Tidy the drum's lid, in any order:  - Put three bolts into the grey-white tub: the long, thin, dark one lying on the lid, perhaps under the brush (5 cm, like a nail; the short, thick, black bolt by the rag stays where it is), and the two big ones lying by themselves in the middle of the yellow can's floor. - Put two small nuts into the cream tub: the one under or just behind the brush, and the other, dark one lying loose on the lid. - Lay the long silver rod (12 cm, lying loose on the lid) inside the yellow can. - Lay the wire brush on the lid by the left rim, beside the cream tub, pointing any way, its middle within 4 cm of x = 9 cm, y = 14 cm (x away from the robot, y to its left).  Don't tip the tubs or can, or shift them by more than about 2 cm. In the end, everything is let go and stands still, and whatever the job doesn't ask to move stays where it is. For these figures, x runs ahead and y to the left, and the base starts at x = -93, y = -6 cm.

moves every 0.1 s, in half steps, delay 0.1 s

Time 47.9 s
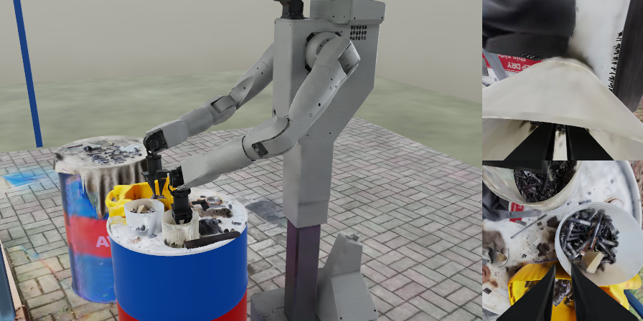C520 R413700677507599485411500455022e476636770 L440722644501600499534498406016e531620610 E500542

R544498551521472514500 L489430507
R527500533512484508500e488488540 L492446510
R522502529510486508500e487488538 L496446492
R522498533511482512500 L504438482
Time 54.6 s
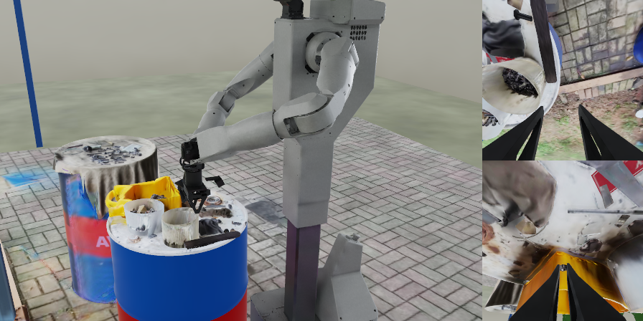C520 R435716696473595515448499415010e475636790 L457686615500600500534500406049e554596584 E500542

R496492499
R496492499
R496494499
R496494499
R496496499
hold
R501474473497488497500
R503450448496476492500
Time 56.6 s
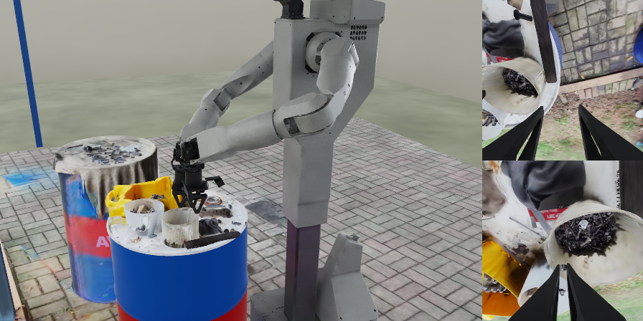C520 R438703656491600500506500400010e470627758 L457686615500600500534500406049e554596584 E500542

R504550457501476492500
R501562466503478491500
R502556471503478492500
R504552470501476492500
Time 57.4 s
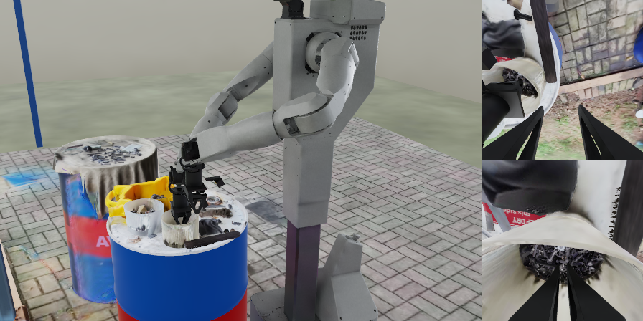C520 R440720644500600498532499405012e478626739 L457686615500600500534500406049e554596584 E500542

R498470512499492502508
R500442519499484504500
R493414532496478505500
R488404540497474508500
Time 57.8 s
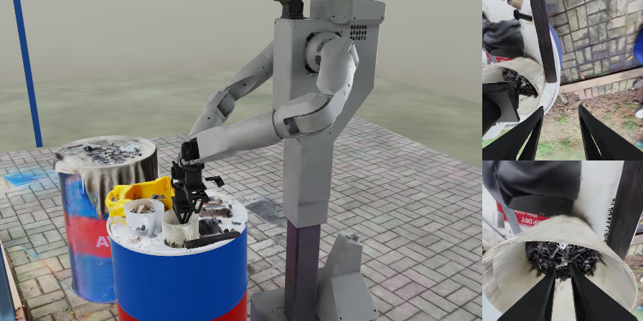C520 R442713646499600499539499408021e474625745 L457686615500600500534500406049e554596584 E500542

R490430560495474507500
R495458570495476507500e449470597
R497478569498480506500e461474582
R500496572498480506500
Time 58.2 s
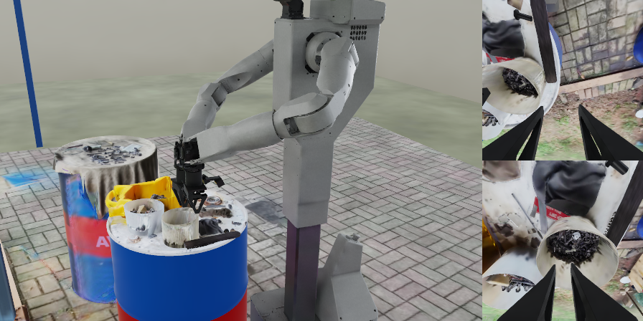C520 R441700656494600495555499416021e465620762 L457686615500600500534500406049e554596584 E500542

R498500571496480505500
R505504570497480503500
R504528563497480503500
R500546555497480503500
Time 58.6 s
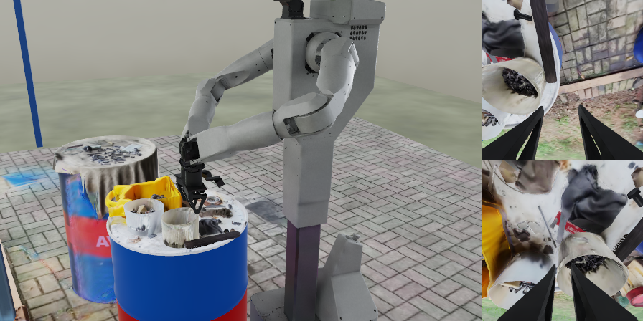C520 R442701669492599492567499426021e461619776 L457686615500600500534500406049e554596584 E500542

R502552549499482504500
R508558543499482502500
R510556533497484501500
R505548527497488501500
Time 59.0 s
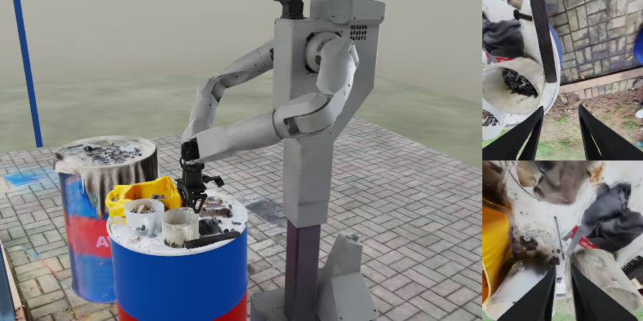C520 R442711678490599488576500435021e462619784 L457686615500600500534500406049e554596584 E500542

R503538522498490499500
R502524513e513516511
R500520513500496500500e513518511
R504524514500496500500
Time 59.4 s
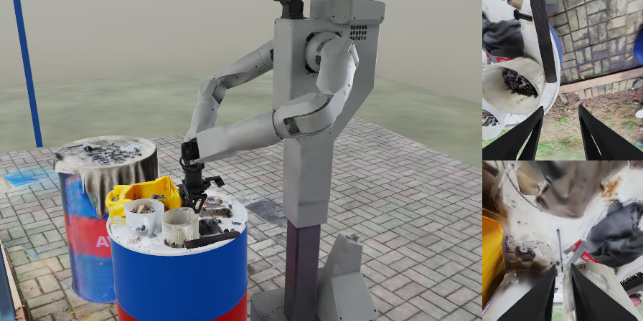C520 R443717680490599486581500441021e463621786 L457686615500600500534500406049e554596584 E500542

R505524515500496500500
R502520511500496500500
R501516509
R501514509500496500500e510512508
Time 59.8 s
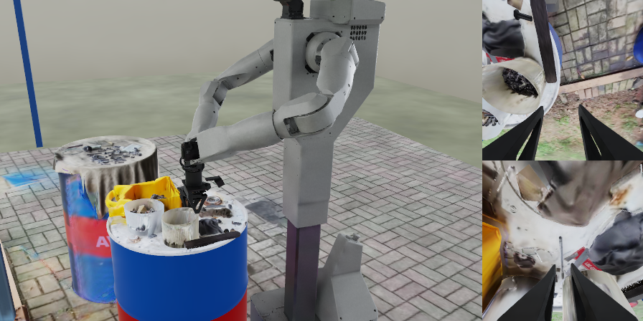C520 R443721682490598486582500443021e464623787 L457686615500600500534500406049e554596584 E500542

R501516509e511514510
R507518511499498497500
R502510507
R499502504
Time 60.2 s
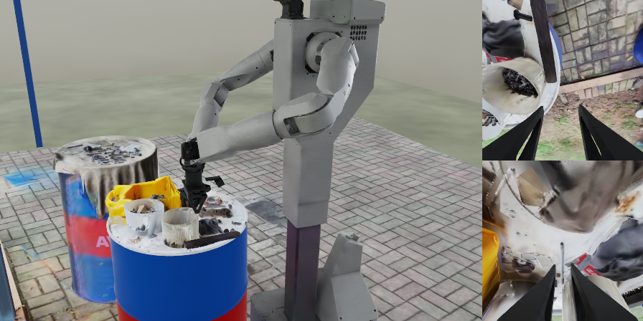C520 R443723683490598485584500445021e466625788 L457686615500600500534500406049e554596584 E500542

hold
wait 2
R504512501
R508520503
R509520505
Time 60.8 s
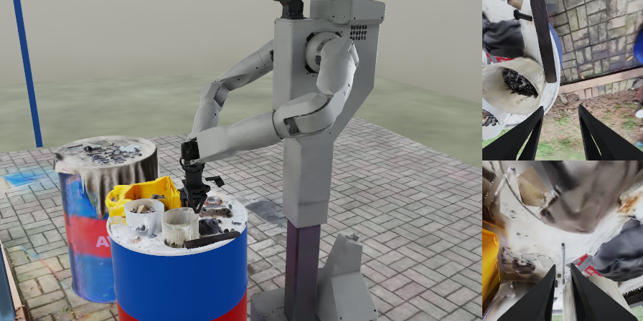C520 R443724684490598485583500445021e466625789 L457686615500600500534500406049e554596584 E500542

R511520504
R506518500
R501516498
R505514498e514516496
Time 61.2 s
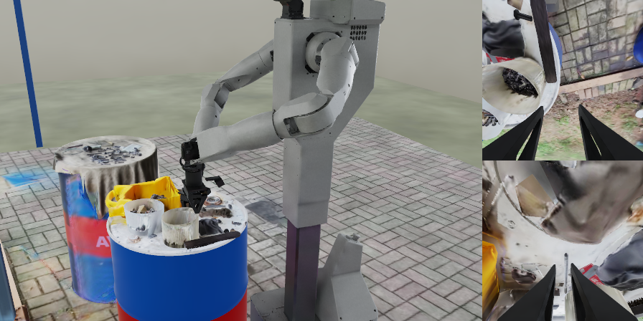C520 R443728685490598485583500445021e467626788 L457686615500600500534500406049e554596584 E500542

R505514498e516518497
R508520501
R506514500
R505506498500498500479
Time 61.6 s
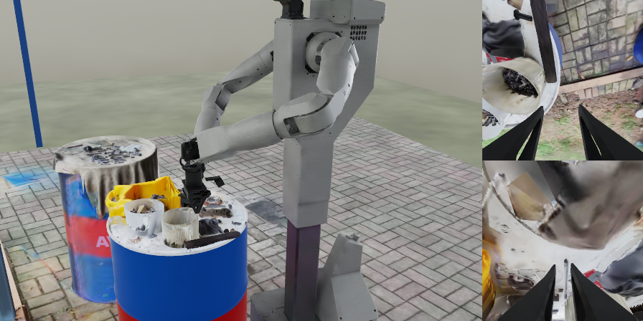C520 R443730685490598485583500445021e468628788 L457686615500600500534500406049e554596584 E500542

R504506499500498500479
R510506495499500497491
R508506501503500499495
R508506503503500499495
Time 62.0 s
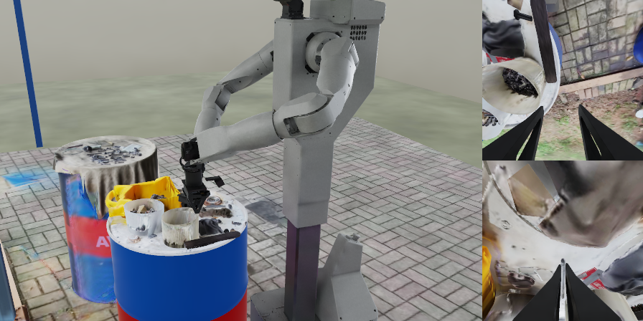C520 R442730684489598485584501445006e468628788 L457686615500600500534500406049e554596584 E500542

R508506503501500498495
R508506503
R508506503
R508506503
R508506503
R508506503
R508506503
R508506503
R506504502
R504478501
R500452500
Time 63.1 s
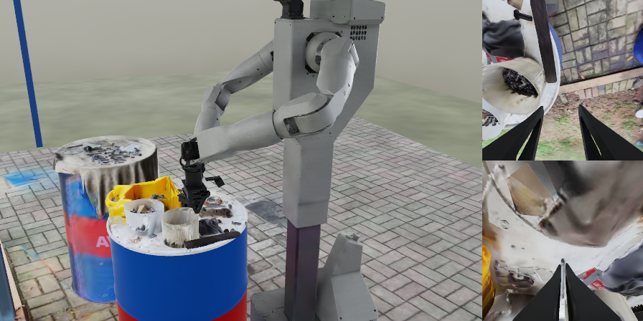C520 R443730684490598485583501445006e468628788 L457686615500600500534500406049e554596584 E500542

R493426502500504500495
R473412505499512502495
R458394511499518504495
R459386515501520503495e467448533
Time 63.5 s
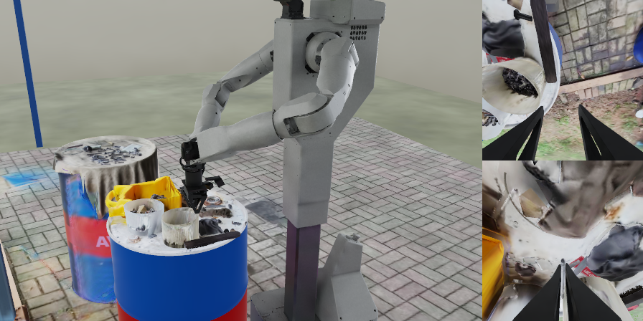C520 R445719686492599487581499441006e467626792 L457686615500600500534500406049e554596584 E500542

R451402536502522501495e463438540
R428412549501524503495
R418444558501522504495
R424474560501518503495
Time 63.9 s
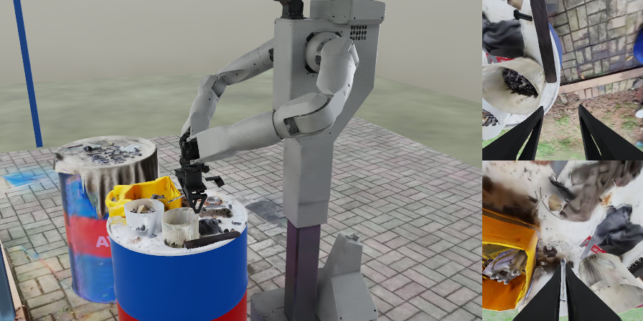C520 R437703693492599490571498430006e462618799 L457686615500600500534500406049e554596584 E500542

R437488554503514503495e488468530
R443492554502514501495e488468528
R436482550499516502495
R430474543499516504495
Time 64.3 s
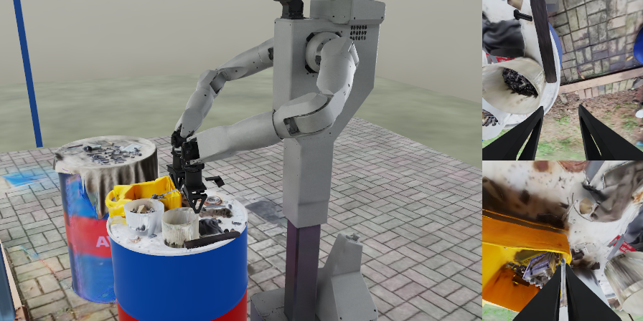C520 R428704705492599493563500423006e461613806 L457686615500600500534500406049e554596584 E500542

R430492550501518503495
R435508552502518501495
R444510546500518500495
R457526532500516500495
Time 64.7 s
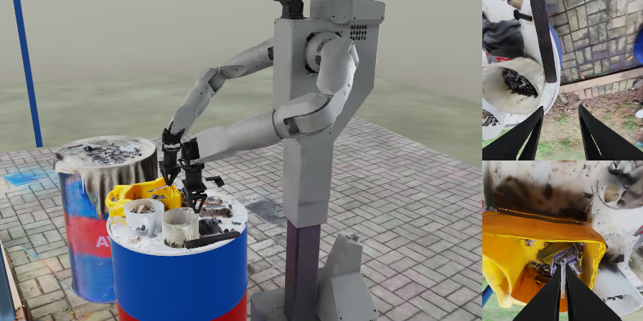C520 R416705714492600495554500416006e461612809 L457686615500600500534500406049e554596584 E500542

R469548523500516500495
R476558519502514501495
R487552508501512498495
R489544500501512498495
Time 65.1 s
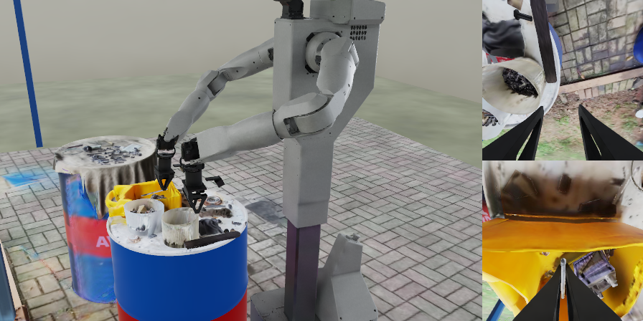C520 R410715721492600497544500410006e463615809 L457686615500600500534500406049e554596584 E500542

R488528498499508502495
R491514497
R491498495499500502514
R491488495499500502513
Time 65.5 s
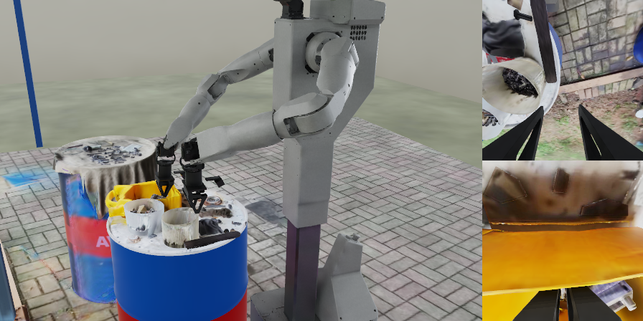C520 R410721721493600497540500408006e464618806 L457686615500600500534500406049e554596584 E500542

R489458496499500502511
R489428496
R490400499
R473380510
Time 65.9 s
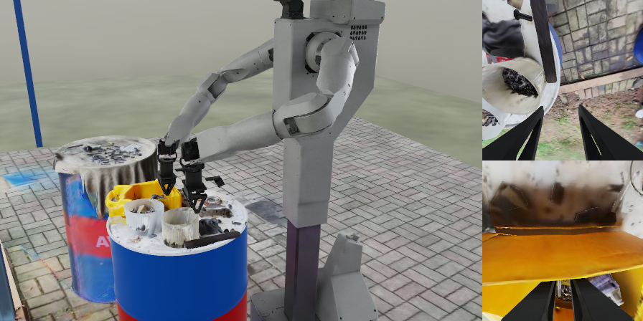C520 R413716721495600497540499409017e463616808 L457686615500600500534500406049e554596584 E500542

R474382531498500506533
R479394548501500504533
R483416555501500503520
R485430550
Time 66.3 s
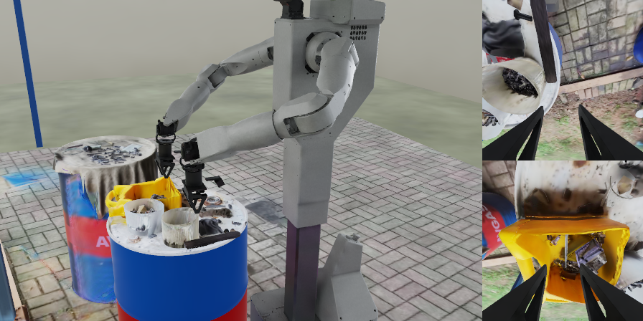C520 R411697727494600496541499409048e462607818 L457686615500600500534500406049e554596584 E500542

R486454529e498464531
R488474509e494476511
R487480494
R491484489
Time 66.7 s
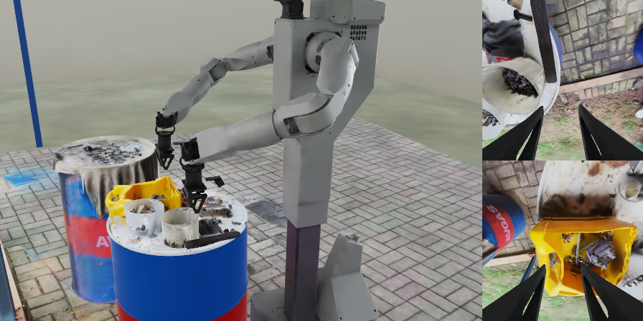C520 R409692734493600498540501408049e462602825 L457686615500600500534500406049e554596584 E500542

R493486491
R494486494
R496490494
R495492496
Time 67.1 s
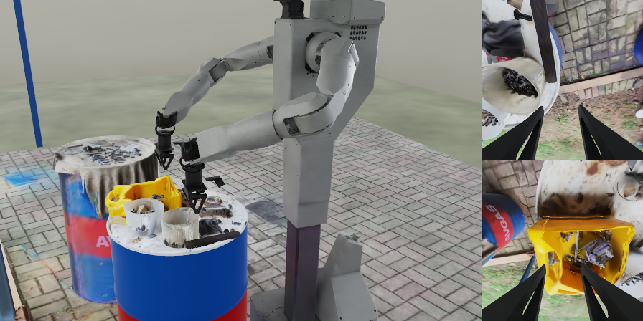C520 R409691733493600497540500408049e462602825 L457686615500600500534500406049e554596584 E500542

R494494498
R498496499
R498498499
hold
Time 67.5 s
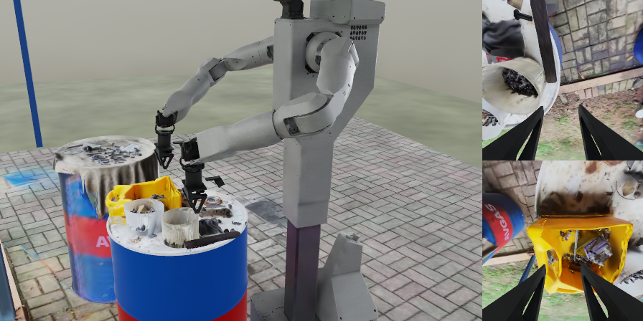C520 R409690733493600497540500408049e462602824 L457686615500600500534500406049e554596584 E500542

hold
L494498513501488496500
L487498525504476495500
L478498539507468492500
L472500550510466491500
L469500553510464491500
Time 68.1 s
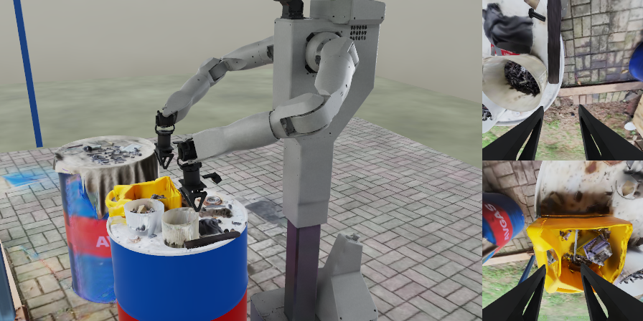C520 R409690733493600497540500408049e462602824 L455686619505600503550501414049e550597586 E500542

L471500547507464492500
L474502544509464493500
L475502546512464491500e477528524
L478504545512462491495e481530523
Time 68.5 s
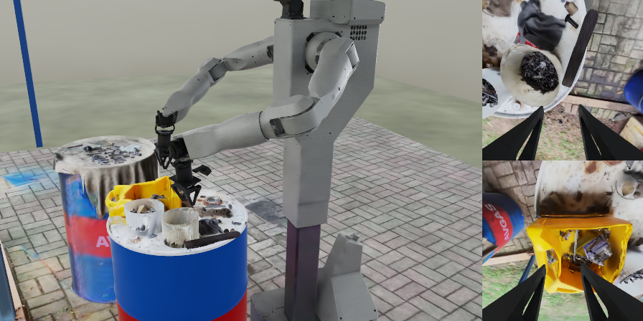C520 R409690733493600497540500408049e462602824 L449684628507599512572503430049e543599590 E500542

L484512547513462492495
L486512546513464492494
L483508543513464492494
L480504544513464494494
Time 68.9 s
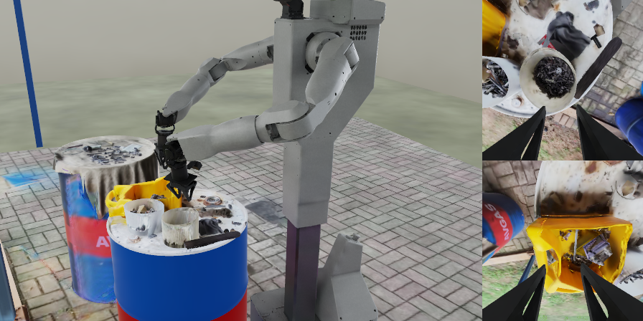C520 R409690733493600497540500408049e462602824 L444685636507597523588505453042e541604593 E500542

L480504544514464496494
L480504544516464497494
L486508542515462495494
L484510541515462495494
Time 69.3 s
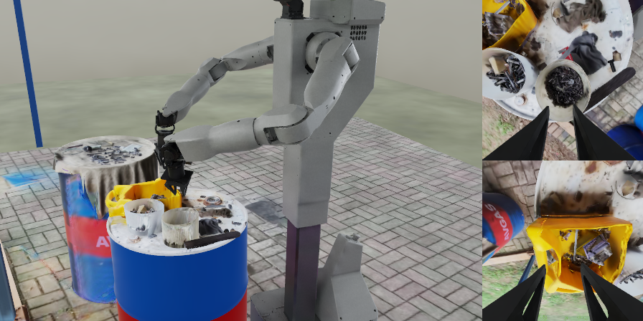C520 R409690733493600497540500408049e462602824 L439684644502594534597506478032e539608596 E500542

L482508545517464495494
L482506545517464495494
L485508543515464495494
L484508545514464496494
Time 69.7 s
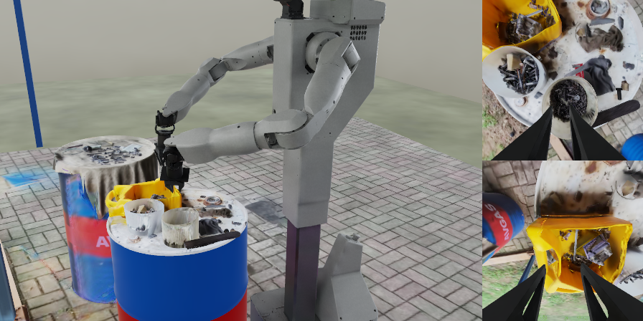C520 R409690733493600497540500408049e462602824 L435684652493590543600505506023e540612598 E500542

L484508547515464499494e514542520
L485506548514464503494e522546521
L489512551513464505494
L493514551513466505495
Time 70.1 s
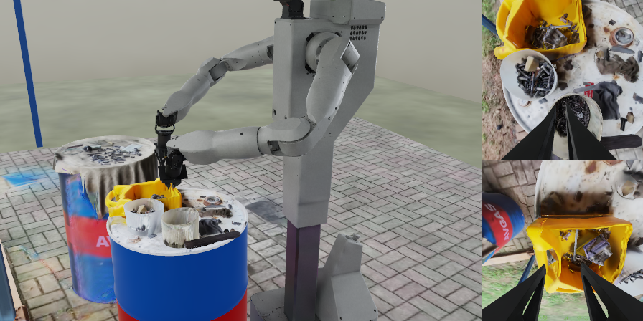C520 R409690733493600497540500408049e462602824 L428683658477585547594506534013e543619601 E500542

L491512550513466506495
L489508549513466506495
L490510552514466507495
L492512552514466507500
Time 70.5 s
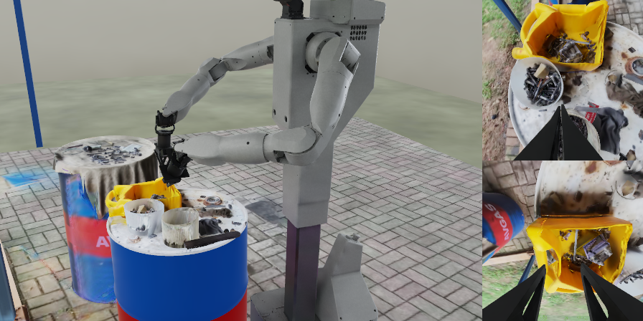C520 R409690733493600497540500408049e462602824 L424683665459579545581508558001e548628606 E500542

L494516553513466505500
L494522553513466505500
L492522554514466507500
L494530553514466507507
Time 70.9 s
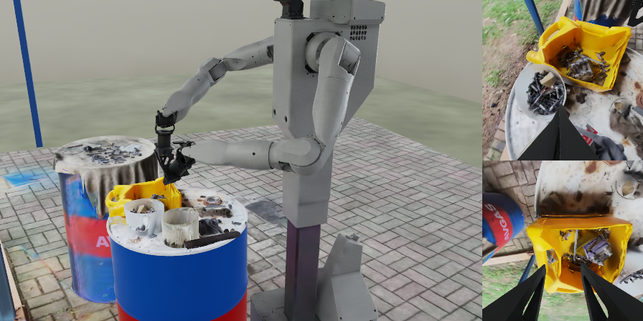C520 R409690733493600497540500408049e462602824 L419684672442572538562508578000e553639615 E500542

L497536552513464505500
L497548550511464504500
L498556548513466506500
L503568541511470506500
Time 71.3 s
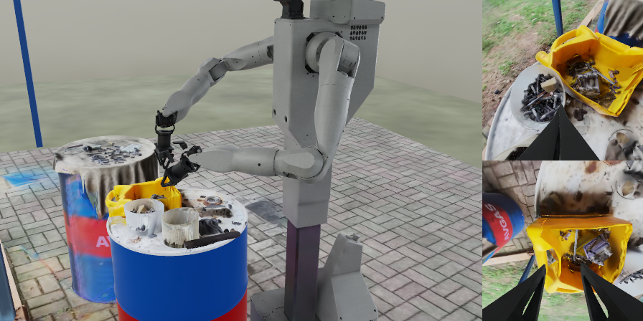C520 R409690733493600497540500408049e462602824 L416690678429566525538506592000e558651630 E500542

L508584526508470503500
L507574517506476502500
L505572515504478501500
L505568510501478503500
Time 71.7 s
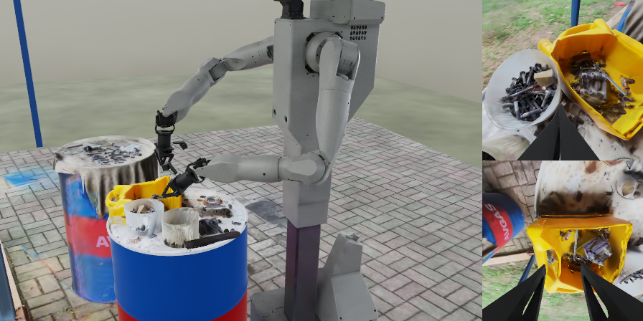C520 R409690733493600497540500408049e462602824 L417704681423562512518503598000e562659645 E500542

L502560507501480503500
L502550511504486501500
L503532510502492501500
L502524505502492501500
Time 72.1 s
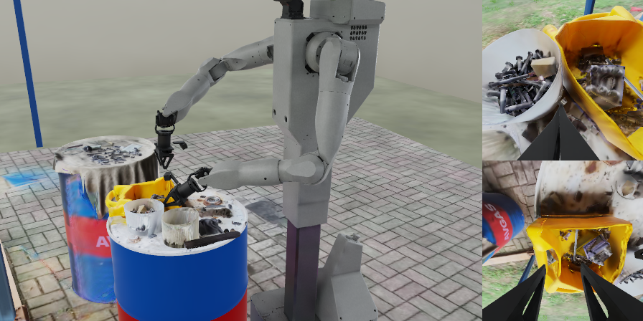C520 R409690733493600497540500408049e462602824 L416714681420561503506503600000e563662654 E500542

L501524503501492503500
L501524504502492501500
L504524508500494500500
L504520508500494500500
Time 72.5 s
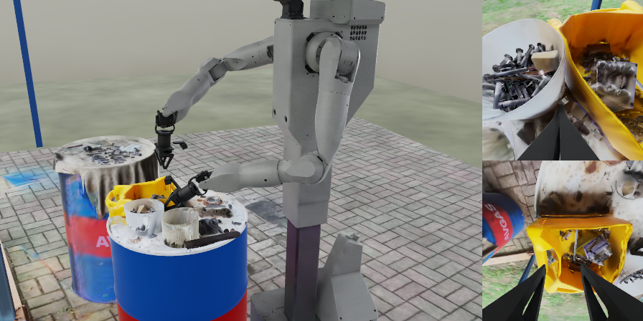C520 R409690733493600497540500408049e462602824 L416718681420559498500503600000e563663657 E500542

L502518505502494501500
L502518505
L502518505500496500500
L503512503
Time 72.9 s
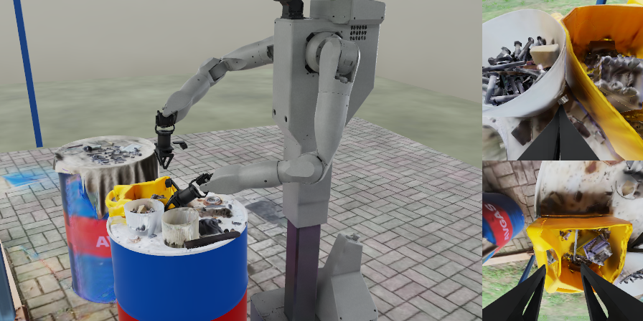C520 R409690733493600497540500408049e462602824 L416721681419559496497503600000e563663660 E500542

L502506507
L502502507
L501502504
L501502504
L501502504
L501500504
hold
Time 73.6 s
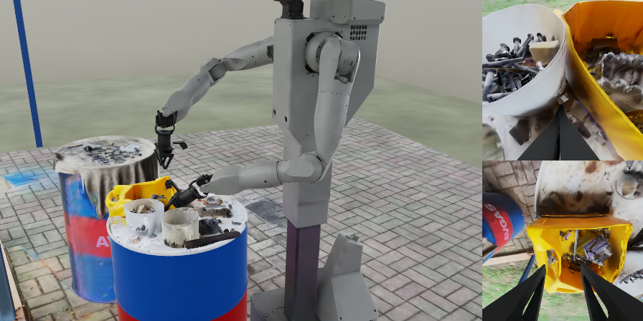C520 R409690733493600497540500408049e462602824 L416722681419559495496503600000e562663661 E500542

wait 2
L490510503
L482518504
L480518504503498499500
L477506505
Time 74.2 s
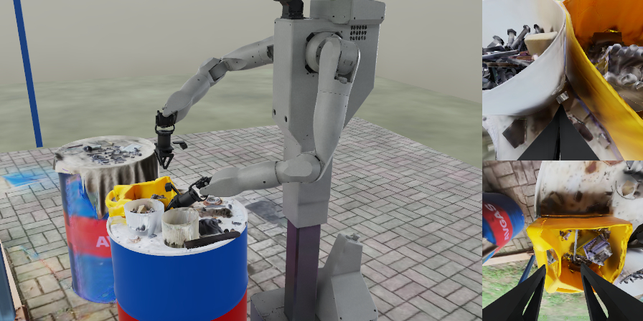C520 R409690733493600497540500408049e462602824 L415726681420560494495503600000e561663662 E500542

L481506506
L482506502
L487508500
L492506499
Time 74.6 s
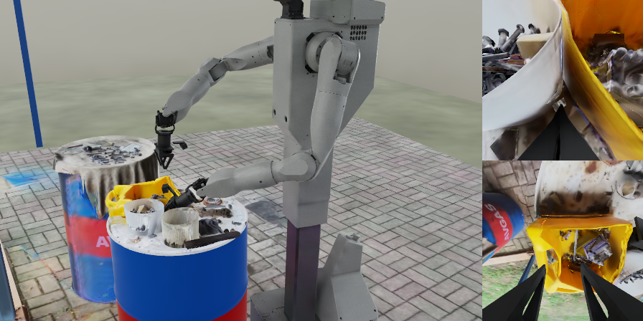C520 R409690733493600497540500408049e462602824 L412728682420559494494502600000e557662664 E500542

L493506502
L495508502
L497508501
L497504501
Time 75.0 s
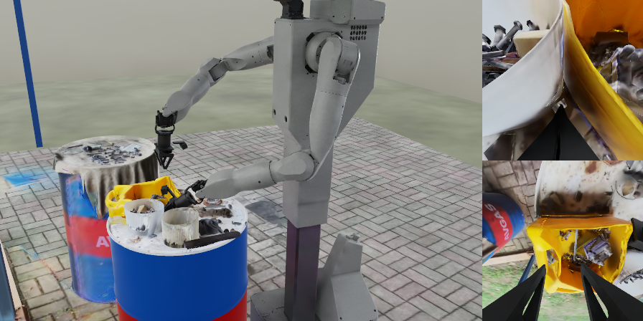C520 R409690733493600497540500408049e462602824 L411729682419559494494502600000e556662665 E500542

hold
L501504498
L501504498
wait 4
L508502496
L515504495499500496500
L510500495
L512500496
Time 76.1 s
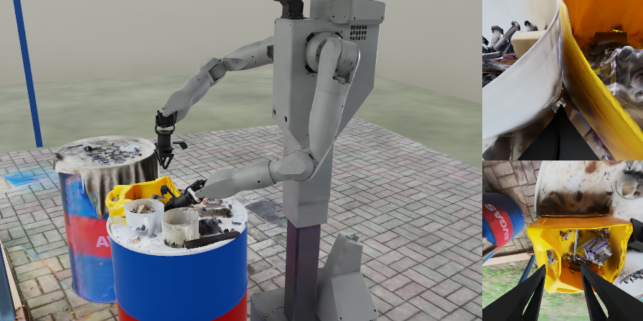C520 R409690733493600497540500408049e462602824 L411729683420560495495502600000e555662665 E500542

L514500496501498498500
L513500494
L513500492
L514500490501498496500
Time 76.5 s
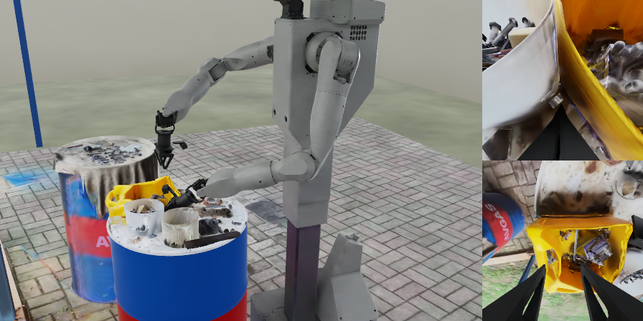C520 R409690733493600497540500408049e462602824 L413729684421561495495501600000e557663665 E500542

L515502488
L507500492
L505500493
L502500494
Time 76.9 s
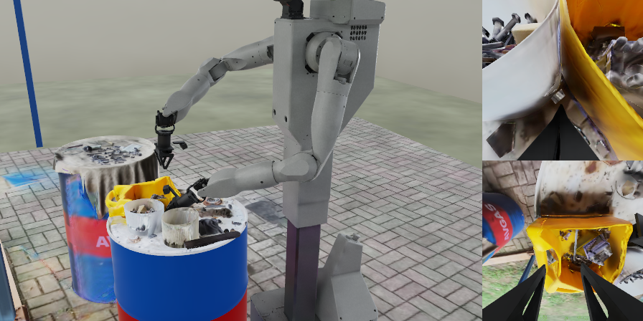C520 R409690733493600497540500408049e462602824 L414729683422562495494501600000e558663665 E500542

L503500492
L502498494
L502500494
L501500496
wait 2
L497494501499506508500
L492486504497512516500
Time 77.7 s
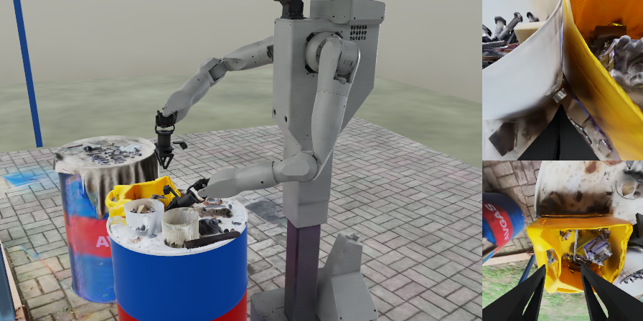C520 R409690733493600497540500408049e462602824 L414729682421561495494501600000e559663664 E500542

L484484503496514518500
L475486504497512514500
L479488505499506508500
L475488504
